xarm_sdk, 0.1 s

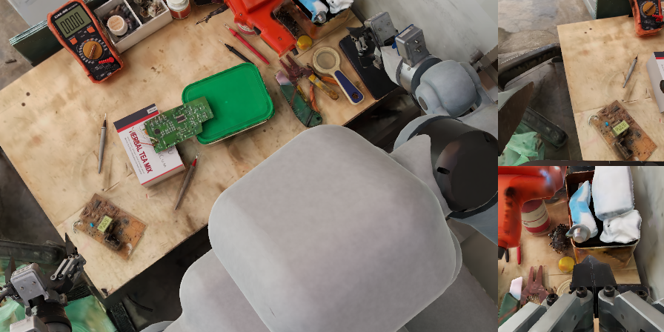R 298 -388 163, 76 -2 -65, -3 -100 -1, 0. L 301 334 259, 79 -21 -58, -24 -97 2, 101. Camera 52 57 1368, 12 -9 -99, -61 -79 0
right.set_servo_cartesian([298.3, -388.4, 162.7, -178.8, -49.1, -2.8])
right.set_gripper_position(0)
left.set_servo_cartesian([301.4, 334.5, 259.1, 177.8, -54.8, -12.0])
left.set_gripper_position(850)

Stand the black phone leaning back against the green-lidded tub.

right.set_servo_cartesian([299.3, -399.9, 140.0, -178.7, -47.9, -6.2])
